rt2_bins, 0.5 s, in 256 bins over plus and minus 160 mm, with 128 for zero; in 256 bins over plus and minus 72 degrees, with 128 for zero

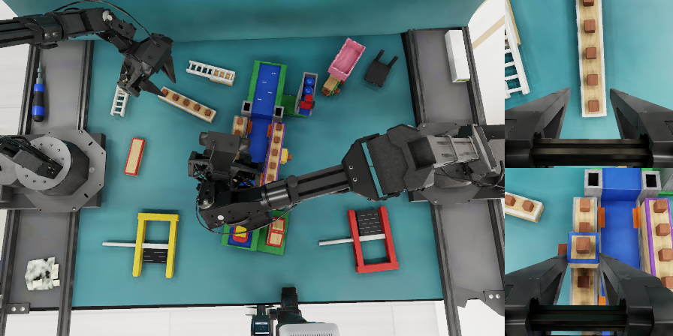R 26 49 99, 73 -14 -67, -19 -98 0, 31. L 204 215 65, -24 -40 -89, -86 51 0, 40. Camera -164 7 800, 21 0 -98, -2 -100 0

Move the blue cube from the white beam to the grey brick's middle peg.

0 128 128 127 128 128 128 193 128 128 128 128 128 128 86
